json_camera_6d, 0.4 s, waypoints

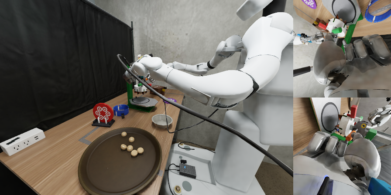R 1 -171 945, -44 49 -75, 69 -35 -63, 17, tips -17 -144 241, -16 -170 242, -3 -140 142, 17 -141 135, 35 -148 125. L -67 -122 763, 28 53 80, -93 -7 37, 39, tips -62 141 224, -61 190 226, -30 149 127, -9 151 124, 10 157 116. Camera 407, -1 -94 -34
{"right": {"position": [0.001, -0.171, 0.945], "rotation": [0.572, 0.799, 0.184, 0.690, -0.348, -0.635], "gripper": 0.017, "thumb": [-0.017, -0.144, 0.241], "index": [-0.016, -0.170, 0.242], "middle": [-0.003, -0.140, 0.142], "ring": [0.017, -0.141, 0.135], "little": [0.035, -0.148, 0.125]}, "left": {"position": [-0.067, -0.122, 0.763], "rotation": [-0.252, 0.847, -0.469, -0.926, -0.069, 0.372], "gripper": 0.039, "thumb": [-0.062, 0.141, 0.224], "index": [-0.061, 0.190, 0.226], "middle": [-0.030, 0.149, 0.127], "ring": [-0.009, 0.151, 0.124], "little": [0.010, 0.157, 0.116]}}

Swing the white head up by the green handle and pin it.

{"right": {"position": [0.011, -0.178, 0.938], "rotation": [0.574, 0.798, 0.186, 0.688, -0.347, -0.637], "gripper": 0.000, "thumb": [-0.017, -0.144, 0.241], "index": [-0.016, -0.169, 0.242], "middle": [-0.003, -0.140, 0.142], "ring": [0.017, -0.141, 0.135], "little": [0.035, -0.148, 0.125]}, "left": {"position": [-0.066, -0.119, 0.768], "rotation": [-0.251, 0.847, -0.469, -0.927, -0.071, 0.368], "gripper": 0.042, "thumb": [-0.062, 0.142, 0.224], "index": [-0.061, 0.190, 0.226], "middle": [-0.030, 0.149, 0.127], "ring": [-0.009, 0.151, 0.124], "little": [0.010, 0.157, 0.116]}}
